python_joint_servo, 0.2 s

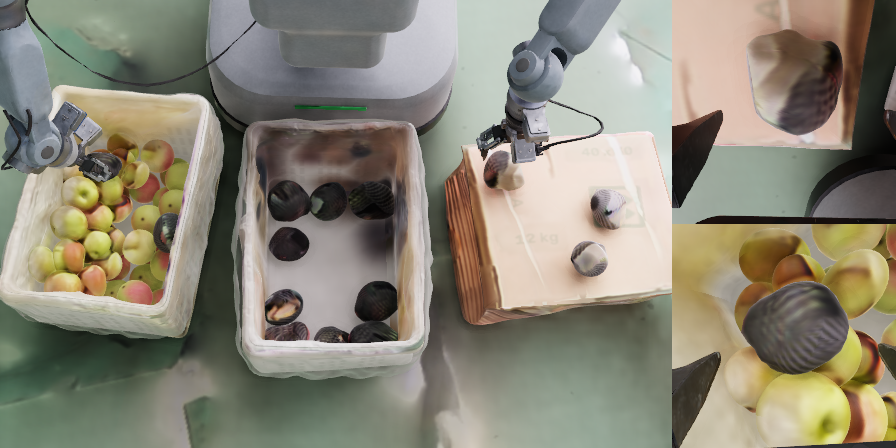R joints 65 21 -159 93 -26 39 -23, 184 -512 213, -27 11 -96, 55 83 -6, 101. L joints -12 17 82 -137 -123 36 -50, 185 369 299, 9 3 -100, 16 -99 -2, 98. Camera 933 -4 1924, -34 1 -94, -2 100 2
right.servo_j([1.137, 0.360, -2.777, 1.617, -0.451, 0.678, -0.399])
right.gripper.move(0.101)
left.servo_j([-0.217, 0.303, 1.425, -2.386, -2.153, 0.634, -0.879])
left.gripper.move(0.098)

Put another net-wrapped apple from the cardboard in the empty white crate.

right.servo_j([1.123, 0.341, -2.759, 1.612, -0.460, 0.671, -0.403])
left.servo_j([-0.133, 0.286, 1.369, -2.375, -2.145, 0.605, -0.854])
